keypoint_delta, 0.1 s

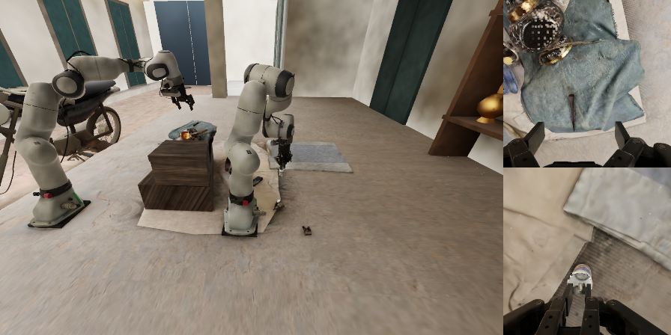R 211 677 1221, 0 100 -2, 89 1 45, 19. L -433 330 1376, 9 95 29, -95 0 31, 88. Camera 745, 0 49 87, 100 0 0

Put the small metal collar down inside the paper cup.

R499501500518501510483500492 L500500500505500498496500501
